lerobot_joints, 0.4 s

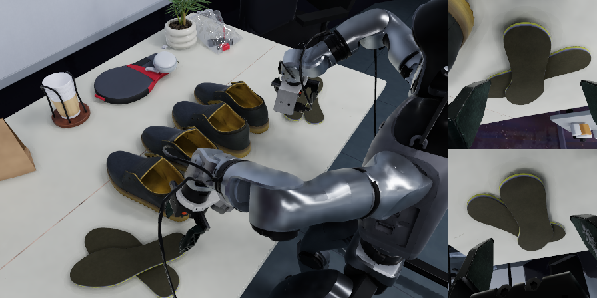R joints -103 -53 113 0 7 38 70, 307 -212 72, 5 -45 -89, 98 18 -3, 81. L joints -110 78 -125 -5 8 6 -58, 298 293 72, 20 38 -90, -86 52 3, 81. Camera 19 521 662, 41 -56 -72, -81 -59 0
{"right_j1.pos": -102.5, "right_j2.pos": -53.4, "right_j3.pos": 112.6, "right_j4.pos": 0.2, "right_j5.pos": 6.5, "right_j6.pos": 38.4, "right_j7.pos": 70.3, "right_grip.pos": 99, "left_j1.pos": -109.9, "left_j2.pos": 78.0, "left_j3.pos": -125.0, "left_j4.pos": -4.5, "left_j5.pos": 7.8, "left_j6.pos": 6.3, "left_j7.pos": -58.4, "left_grip.pos": 99}

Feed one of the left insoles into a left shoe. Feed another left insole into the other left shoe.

{"right_j1.pos": -92.9, "right_j2.pos": -47.1, "right_j3.pos": 114.3, "right_j4.pos": 6.1, "right_j5.pos": 4.3, "right_j6.pos": 41.4, "right_j7.pos": 62.8, "right_grip.pos": 100, "left_j1.pos": -98.1, "left_j2.pos": 70.5, "left_j3.pos": -126.5, "left_j4.pos": -1.1, "left_j5.pos": 10.3, "left_j6.pos": 16.5, "left_j7.pos": -47.9, "left_grip.pos": 100}
